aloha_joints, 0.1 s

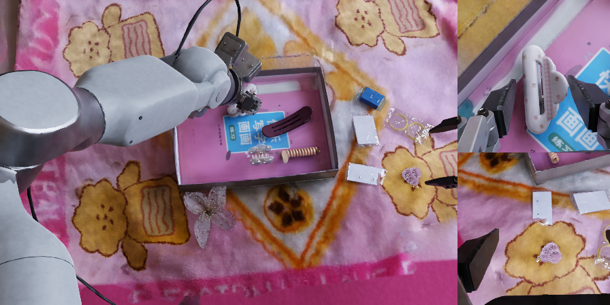R joints 5 26 -67 76 41 2 -53, 472 -250 132, 11 61 -79, 99 -17 0, 99. L joints -16 -71 95 -60 -103 23 -2, 633 71 31, 33 -25 -91, -59 -80 1, 49. Camera 94 94 1064, 38 1 -93, 2 -100 0
[-0.275, -1.232, 1.654, -1.039, -1.802, 0.402, -0.040, 0.48, 0.081, 0.458, -1.162, 1.332, 0.721, 0.032, -0.921, 0.99]

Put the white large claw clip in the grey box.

[-0.276, -1.232, 1.654, -1.040, -1.803, 0.402, -0.040, 0.54, 0.081, 0.458, -1.162, 1.332, 0.721, 0.032, -0.921, 1.00]
